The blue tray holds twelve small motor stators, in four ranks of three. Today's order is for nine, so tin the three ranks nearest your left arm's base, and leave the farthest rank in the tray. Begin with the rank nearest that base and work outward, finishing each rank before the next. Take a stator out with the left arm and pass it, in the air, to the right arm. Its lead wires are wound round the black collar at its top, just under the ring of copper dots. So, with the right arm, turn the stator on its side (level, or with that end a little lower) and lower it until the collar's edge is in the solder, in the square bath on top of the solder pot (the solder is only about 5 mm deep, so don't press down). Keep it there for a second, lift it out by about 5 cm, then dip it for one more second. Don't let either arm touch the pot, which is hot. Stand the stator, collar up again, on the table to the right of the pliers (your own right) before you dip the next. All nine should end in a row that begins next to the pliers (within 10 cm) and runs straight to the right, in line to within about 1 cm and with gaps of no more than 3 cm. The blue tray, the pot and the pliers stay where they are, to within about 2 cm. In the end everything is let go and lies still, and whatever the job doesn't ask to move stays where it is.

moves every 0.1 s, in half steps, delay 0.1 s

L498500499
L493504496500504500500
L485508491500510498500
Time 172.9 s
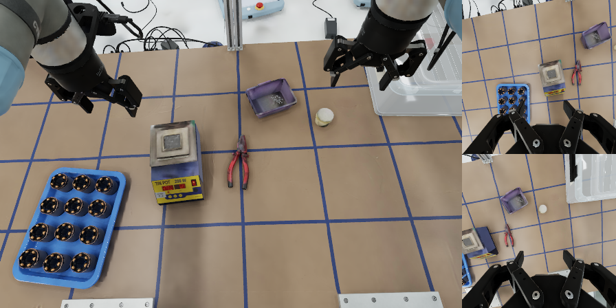C565 R554609332501600500599499484087 L432611325495600504599505488088

L478512485498516499500
L468516479497522497500
L460522473497528497500
L452528467497534495500
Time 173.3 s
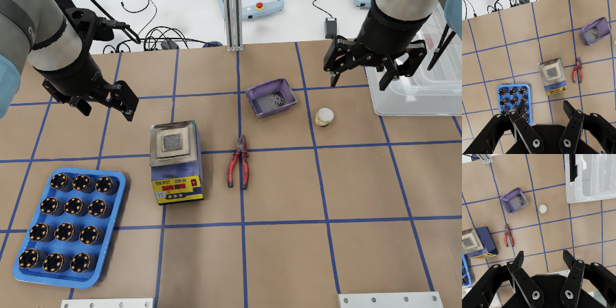C565 R554609332501600500599499484087 L429613323496600503598504481088

L447534460496540493500
L441538455496544493500
L438542450498550490500
L436546444498552490500
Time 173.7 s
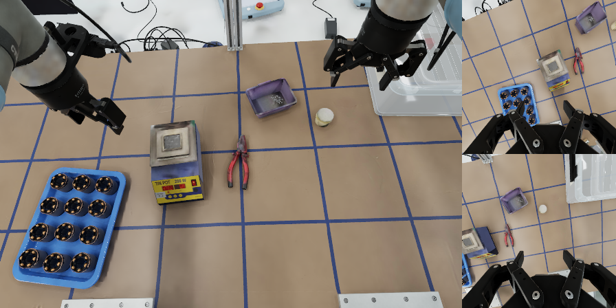C565 R554609332501600500599499484087 L422617319500600501594501465088

L437550439500556490500
L439554437501558489500
L440558435501560489500
L444560432503562489500
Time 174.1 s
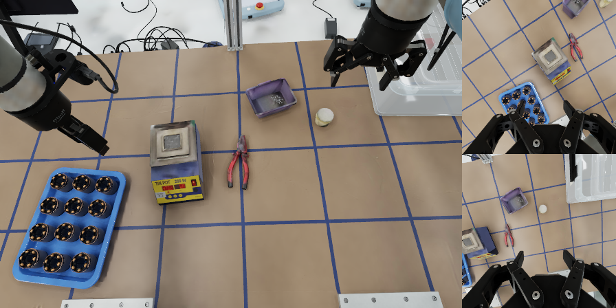C565 R554609332501600500599499484087 L416623312504600501585497447088

L448562431505562488500
L452562432505562488500
L458562432507560488500
L463562433510558489500
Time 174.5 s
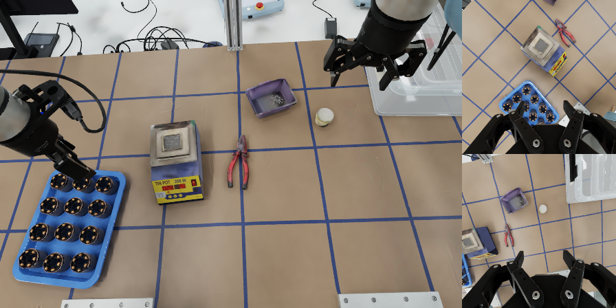C565 R554609332501600500599499484087 L408631303509600500565494425088

L467560436510556489500
L473558441512554491500
L476556444510550491500
L479552450510546491500
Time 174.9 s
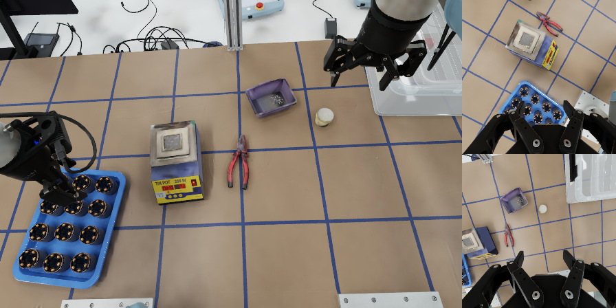C565 R554609332501600500599499484087 L404638295514599502546495411088

L484548454511542493500
L488542462511536493500
L490536468509532496500
L494528475507524496500
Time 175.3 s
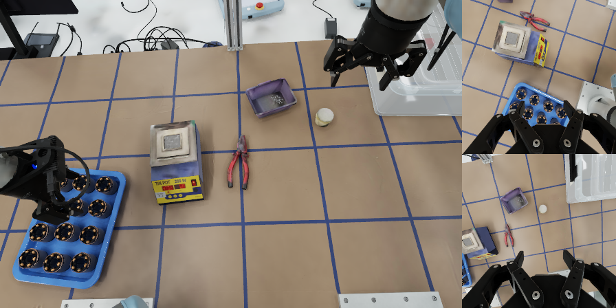C565 R554609332501600500599499484087 L403644290517598503530498405088

L496520483505518497500
L497512488504512499500
L499508494502506500500
L500504498
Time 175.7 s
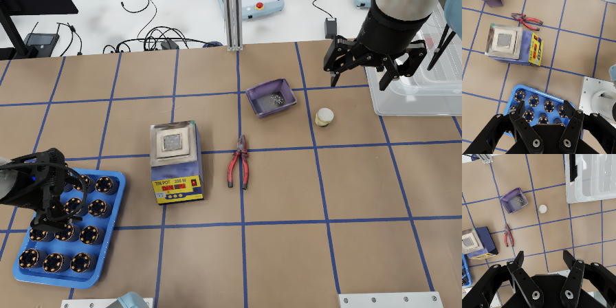C565 R554609332501600500599499484087 L402646288518598504523499403088

hold
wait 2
L498502499500502500500
L493506496500506500500
L487514491498512500500
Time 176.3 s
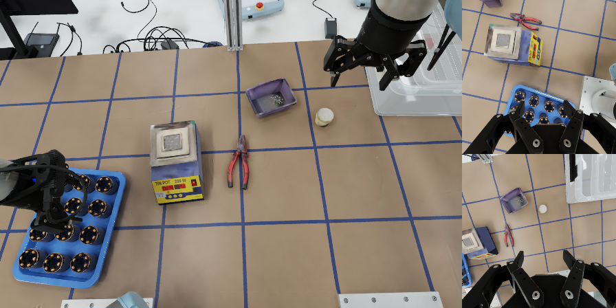C565 R554609332501600500599499484087 L402646288518598504522500403088

L479524483498522500500
L471534476496530501500
L463544468494540501500
L459552461494548501500
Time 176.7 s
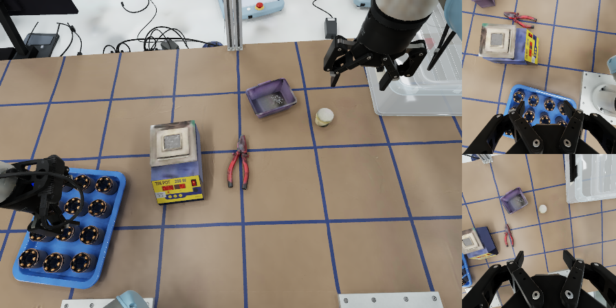C565 R554609332501600500599499484087 L400649286518598502515499401088

L453558454492554500500
L451562446491560498500
L450566440491564496500
L451568436492568492500
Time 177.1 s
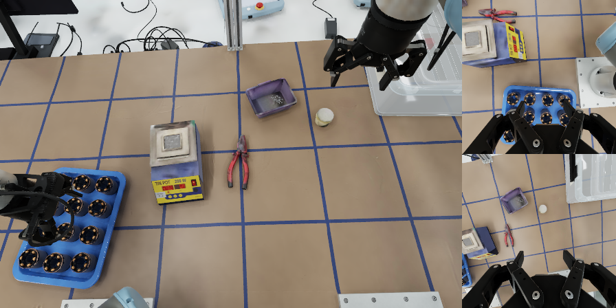C565 R554609332501600500599499484087 L394656280518598494490496401088

L454568431491570490500
L457566428491572488500
L461564425492572485500
L465562426492570484500
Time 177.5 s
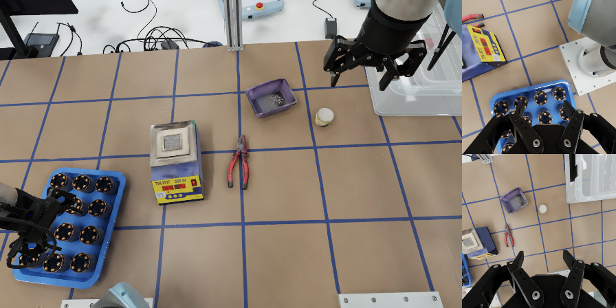C565 R554609332501600500599499484087 L389664273519597486464494407088

L469558427493568481500
L472552431493564481500
L478546436495558481500
L481540441495552481500
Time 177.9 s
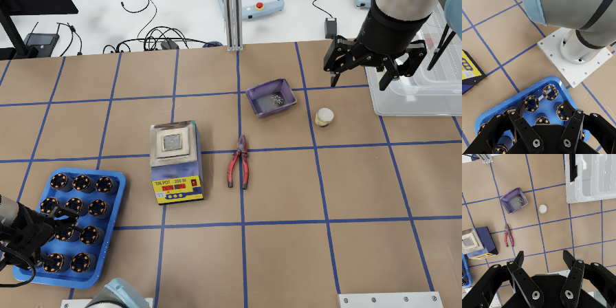C565 R554609332501600500599499484087 L385671264521595477437495423088

L485534450496544483500
L490526459496536484500
L493520471497526488500
L495512481498516492500
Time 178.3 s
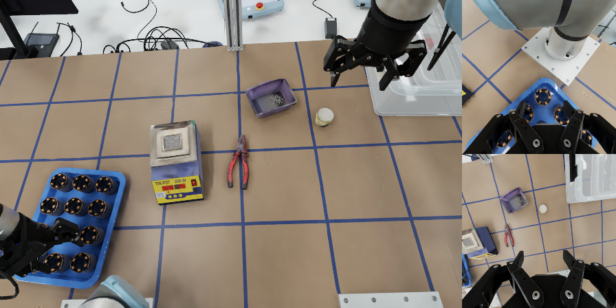C565 R554609332501600500599499484087 L383675259522593472425499434088

L497506488499508496500
L499504494
L499502496
hold
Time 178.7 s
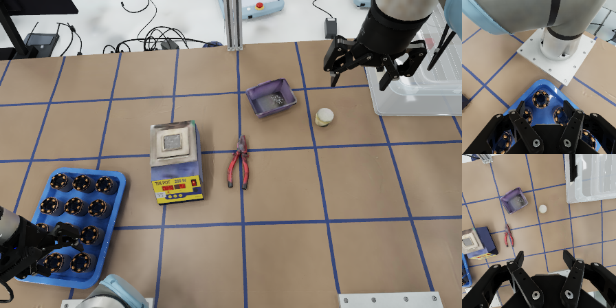C565 R554609332501600500599499484087 L383676257523593471421500438088

hold
hold
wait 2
L502508500500500500482
L504514499500500500482
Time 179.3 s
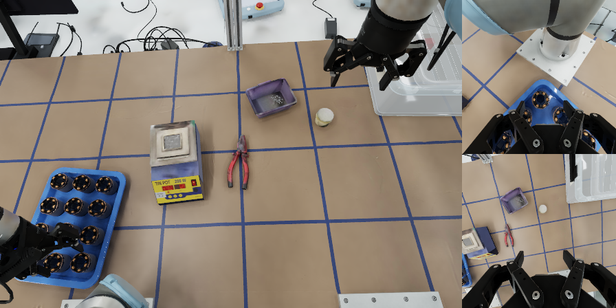C565 R554609332501600500599499484087 L383676256523593470421500438088

L506524500500500500482
L508530500
L508536500
L508538500
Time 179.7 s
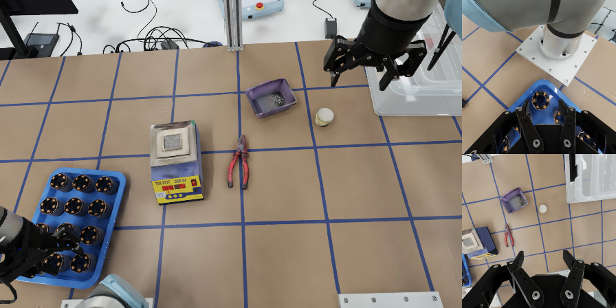C565 R554609332501600500599499484087 L383679256523593470421500438070

L508538500
L508540500
L508536500
L508534500
